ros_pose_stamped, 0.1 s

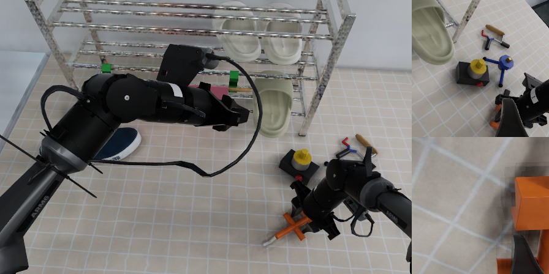R 305 -198 24, -6 15 -99, -84 -55 -3, 37. L 363 -7 348, 41 -70 -58, -60 -69 41, 37. Camera 10 11 764, 58 5 -81, 8 -100 0
right_pose: {position: {x: 0.3046, y: -0.1984, z: 0.0243}, orientation: {x: -0.877, y: 0.473, z: 0.064, w: 0.053}}
right_gripper: {position: 0.0369}
left_pose: {position: {x: 0.3629, y: -0.0070, z: 0.3478}, orientation: {x: 0.858, y: -0.229, z: 0.327, w: 0.324}}
left_gripper: {position: 0.0373}

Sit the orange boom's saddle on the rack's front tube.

right_pose: {position: {x: 0.3026, y: -0.1956, z: 0.0135}, orientation: {x: -0.879, y: 0.468, z: 0.067, w: 0.051}}
right_gripper: {position: 0.0370}
left_gripper: {position: 0.0378}
